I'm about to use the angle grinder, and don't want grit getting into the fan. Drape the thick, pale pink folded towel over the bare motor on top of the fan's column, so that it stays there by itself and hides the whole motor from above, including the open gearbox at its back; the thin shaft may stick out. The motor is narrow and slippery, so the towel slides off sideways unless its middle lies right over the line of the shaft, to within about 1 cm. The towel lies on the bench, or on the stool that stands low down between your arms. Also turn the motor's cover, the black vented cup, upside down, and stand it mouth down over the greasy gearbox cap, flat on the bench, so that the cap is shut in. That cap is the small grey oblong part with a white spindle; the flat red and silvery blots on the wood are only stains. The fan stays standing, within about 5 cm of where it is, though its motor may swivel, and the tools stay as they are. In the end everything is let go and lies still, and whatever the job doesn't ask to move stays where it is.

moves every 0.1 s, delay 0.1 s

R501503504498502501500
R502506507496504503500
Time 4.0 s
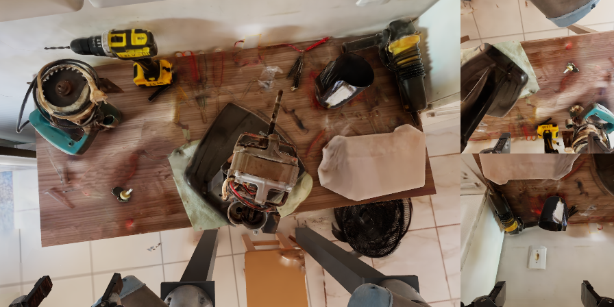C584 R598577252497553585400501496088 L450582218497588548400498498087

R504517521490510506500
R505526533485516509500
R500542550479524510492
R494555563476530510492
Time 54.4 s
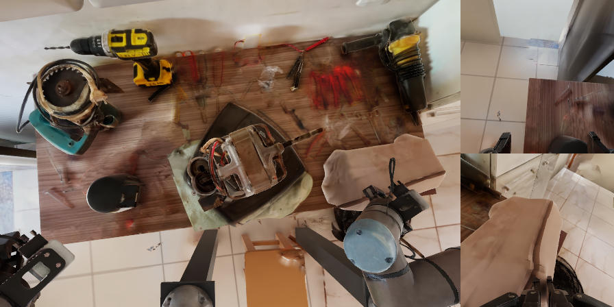C584 R608658235564575518554473420009 L408608210457590503483488598087

R501497499
R501498500
hold
hold
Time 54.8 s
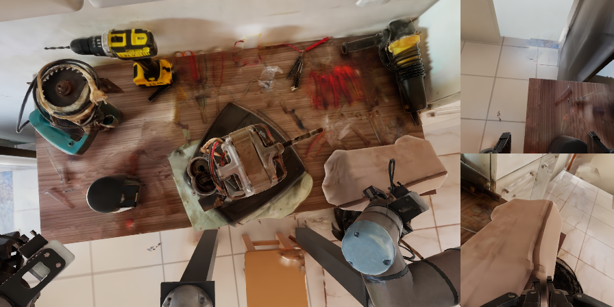C584 R608657235565574519553473420009 L408608210457590503483488598087

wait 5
R500502499499500504491
R500503499498499507491
R499507498496499516491
R499511497494499523491
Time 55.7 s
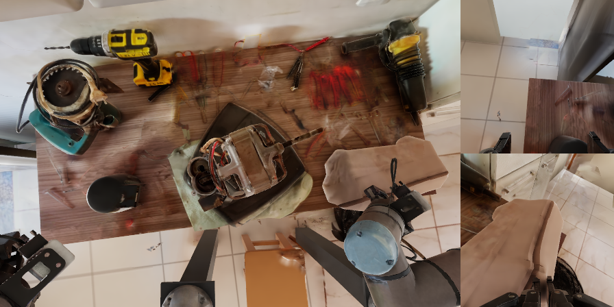C584 R608657235563575518554474420009 L408608210457590503483488598087

R499515496492499532491
R498517495491499540491
R498520495490499543491
R497521495490499545491
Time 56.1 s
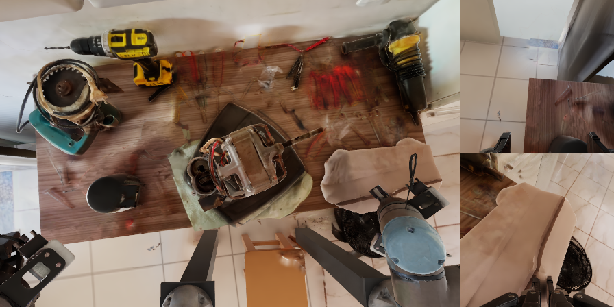C584 R608661234543589512559482421009 L408608210457590503483488598087

R497526496491499539491
R497530496492500532491
R498531497494500523491
R498532496495500516491
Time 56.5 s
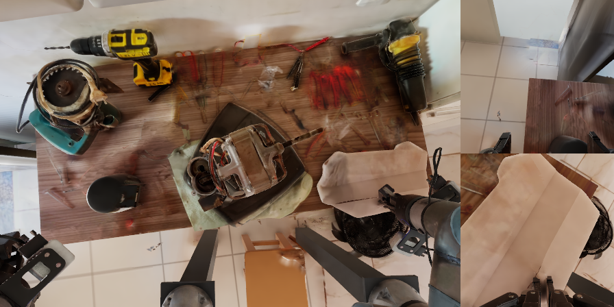C584 R608666233512599504563496423009 L408608210457590503483488598087

R499527497496500510491
R499522497497500507491
R499515498498500504491
R499509498
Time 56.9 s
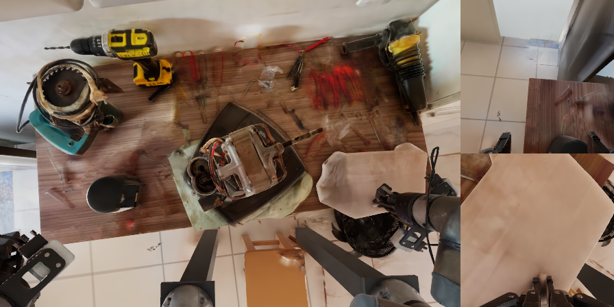C584 R608673233502600501563500423009 L408608210457590503483488598087

R500502499503500496491
R500496499508500490491
R501489500513500483491
R501482500518500478491
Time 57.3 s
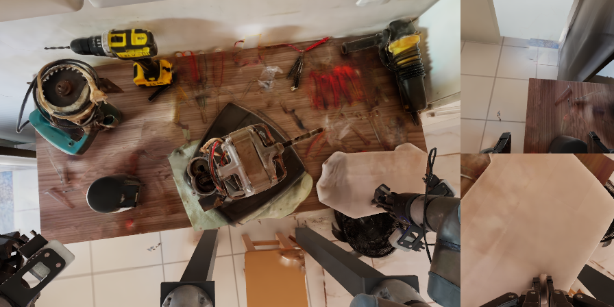C584 R608673233506600504563500423009 L408608210457590503483488598087

R500475502520499484491
R499469504520498491491
R498465506520496500491
R498462507519495507491
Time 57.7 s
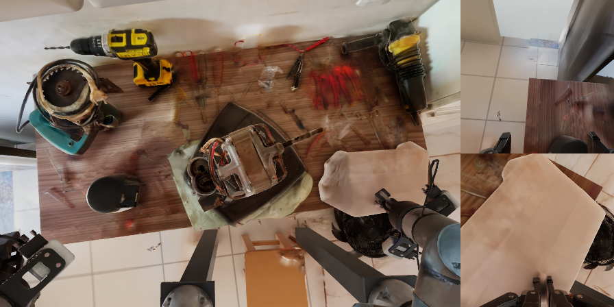C584 R608668233517597518564503423009 L408608210457590503483488598087

R498466507517494510491
R498470507515494511491
R498480505511496508491
R498488503507497506491
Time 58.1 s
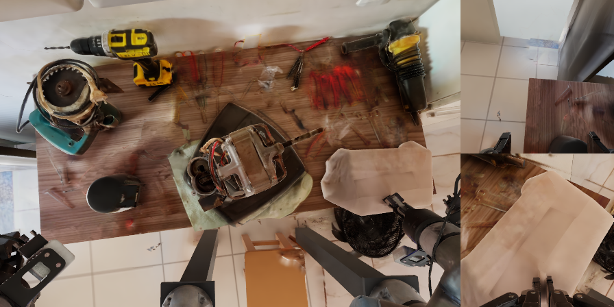C584 R608660235510594533567518428009 L408608210457590503483488598087

R498494502504498503491
R499498500
hold
hold
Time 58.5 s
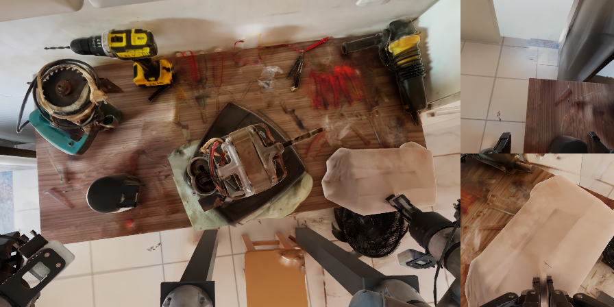C584 R607657236506593537567524430009 L408608210457590503483488598087

hold
hold
hold
hold
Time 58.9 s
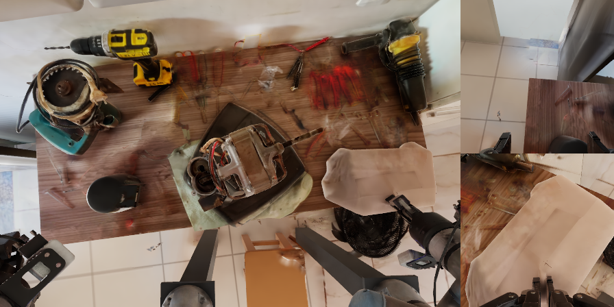C584 R607657236505592538567524430009 L408608210457590503483488598087

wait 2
R500498501501500498491
R500496501503500497491
R501494501504500495491
R501493501505500494491
R501492501506500493491
R501492501506501493491
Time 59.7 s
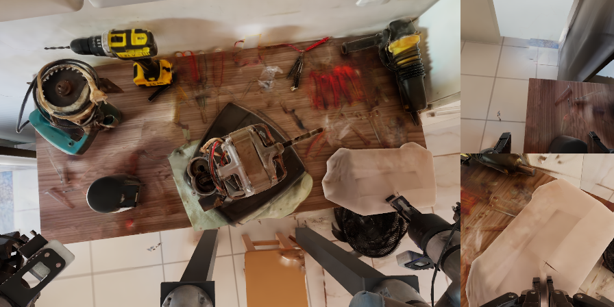C584 R607656236508591540568524431009 L408608210457590503483488598087

R501492501506501493491
R501492501506501493491
R501492501506500493491
R501492501506500493491
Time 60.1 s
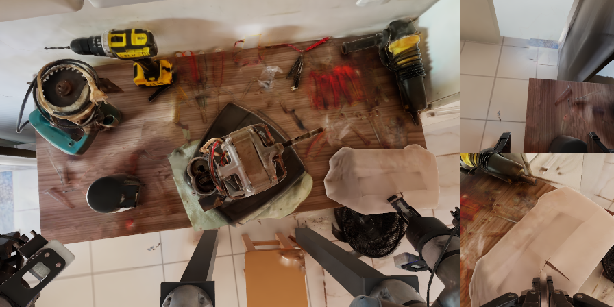C584 R607655236514589544569523432009 L408608210457590503483488598087

R501492501506500493491
R501492501506500493491
R500494501505500495491
R500495500503500496491
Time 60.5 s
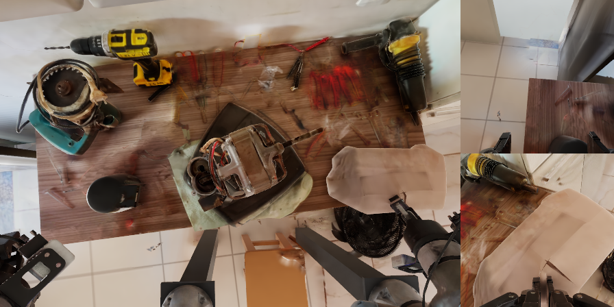C584 R608653236519585548571522433009 L408608210457590503483488598087

R500497500502500498491
hold
hold
hold
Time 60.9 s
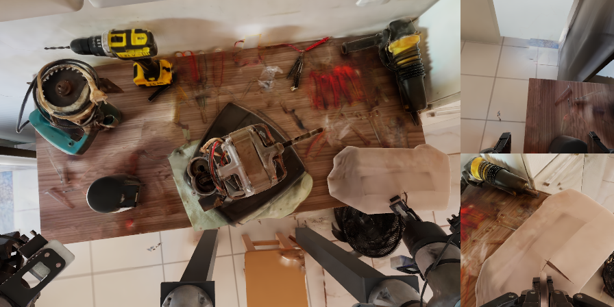C584 R607652236521584550571522433009 L408608210457590503483488598087

hold
R501499501500501499491
hold
R501500500497503497491
R501500500495504496491
R501499500493505494491
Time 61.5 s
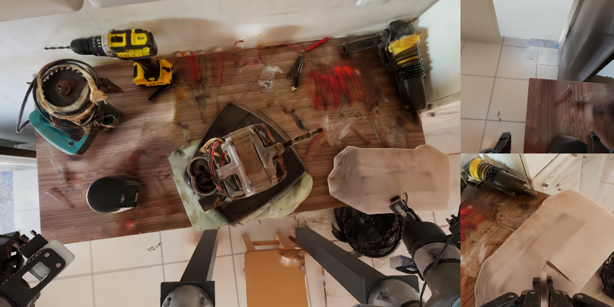C584 R608652236522584549571521433009 L408608210457590503483488598087

R500500499491506493491
R500500499490507492491
R500500499489508491491
R501500500489508491491
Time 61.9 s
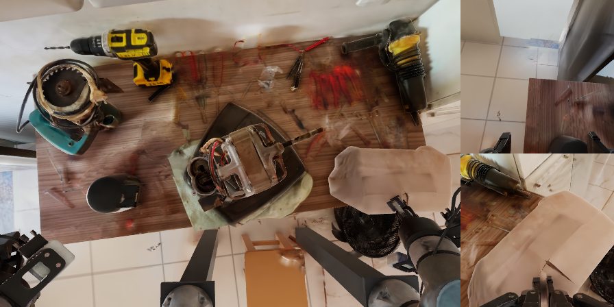C584 R608652236530586541568511427009 L408608210457590503483488598087

R501500500488508491491
R501500500489508491491
R501499499489508491491
R501499499489508491491
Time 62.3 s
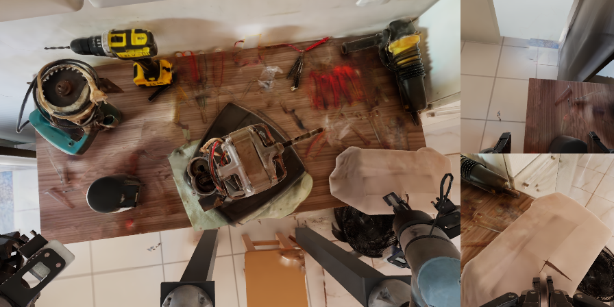C584 R608652236538587532564500423009 L408608210457590503483488598087

R501499499489508491491
R501499499488508491491
R501500499488508491491
R501500499488508491491
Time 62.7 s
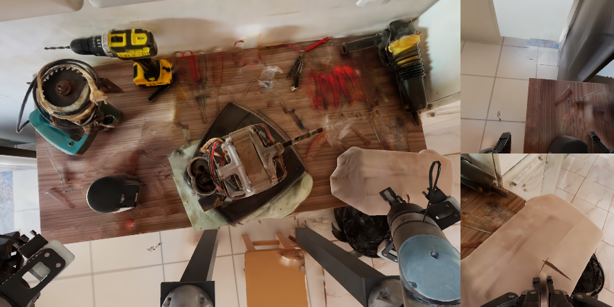C584 R608652235547586521558488419009 L408608210457590503483488598087

R500500499489508491491
R500499499490507492491
R500499499491507493491
R500499499493505494491
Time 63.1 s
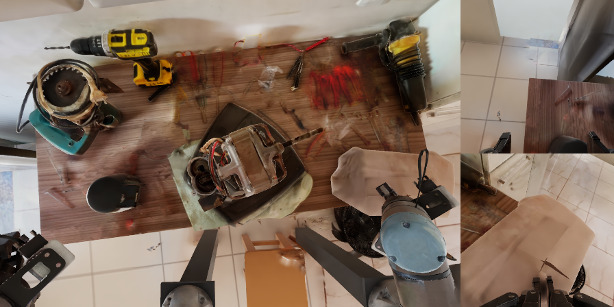C584 R608652235554583510551477417009 L408608210457590503483488598087

R501499499494504496491
R501500499496502497491
R501500499498502499491
hold
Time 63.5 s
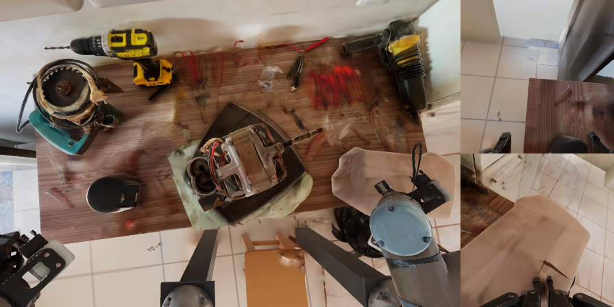C584 R609652235558582504547471417009 L408608210457590503483488598087

hold
hold
hold
hold
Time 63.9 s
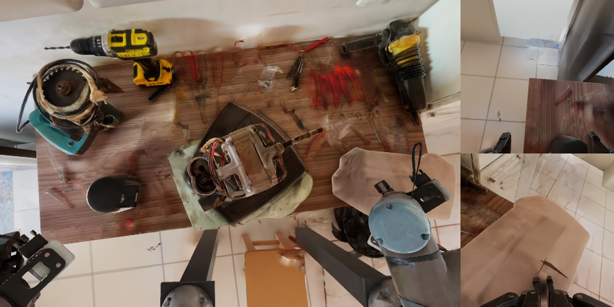C584 R609652235558581503546470416009 L408608210457590503483488598087

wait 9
R504501500
R508501501500499501491
R520502504501498504491
R531503507502497507491
R543504509503496511491
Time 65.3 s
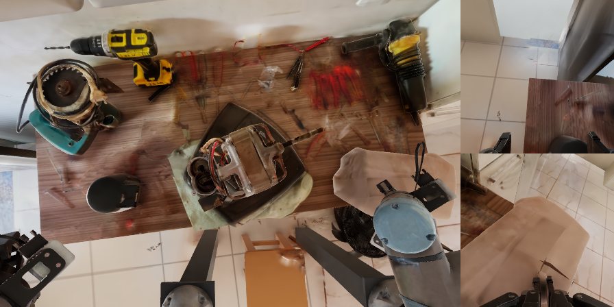C584 R611652235557582504547471417009 L408608210457590503483488598087

R553505511504495513491
R560506513505495514491
R564506514506495515491
R565506514506495515491
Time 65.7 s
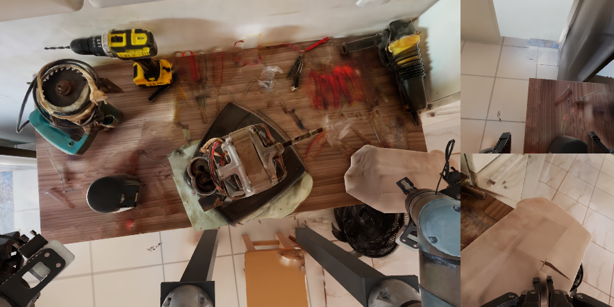C584 R622653238548588508553479418009 L408608210457590503483488598087

R565507514506495515491
R562509514504495515491
R559511513503495515491
R553514512502496515491
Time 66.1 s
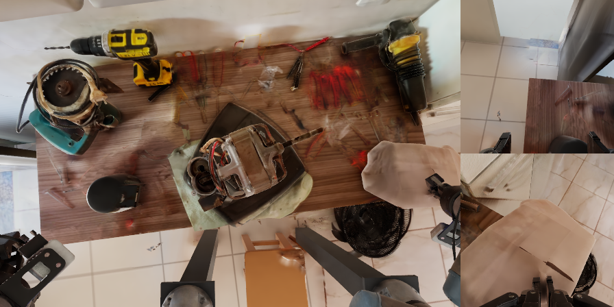C584 R637655241536593513558489419009 L408608210457590503483488598087

R548517511500497515491
R542521510498498515491
R537522511497499515491
R531526510495500514491
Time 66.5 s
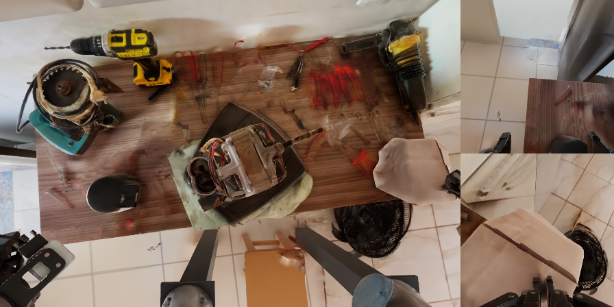C584 R649659244523596514561496421009 L408608210457590503483488598087

R525530508493500514491
R521532508492500514491
R519533507491501514491
R516531506491501513491
